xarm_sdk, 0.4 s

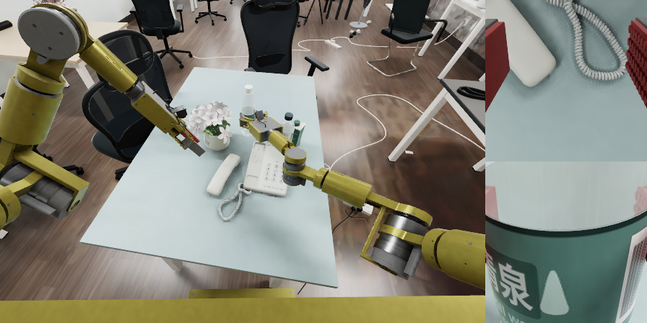R 784 -31 142, 90 37 -25, 38 -93 0, 54. L 484 127 260, 4 -50 -87, -89 -40 19, 50. Base. Head 0 50. Camera 63 2 685, 65 -1 -76, -1 -100 0
right.set_servo_cartesian([783.9, -31.4, 142.4, 180.0, -75.8, 22.3])
right.set_gripper_position(552)
left.set_servo_cartesian([484.0, 126.7, 260.2, 167.5, -27.3, -59.9])
left.set_gripper_position(508)
base.move(0.0, 0.0, 0.0)
head.move(0.0, 50.0)

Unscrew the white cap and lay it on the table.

right.set_servo_cartesian([781.7, -24.6, 145.3, 182.7, -76.4, 20.2])
right.set_gripper_position(127)
left.set_servo_cartesian([442.1, 177.7, 314.3, 179.2, -30.5, -81.3])
left.set_gripper_position(528)
base.move(0.0, 0.0, 0.1)
head.move(0.0, 49.8)
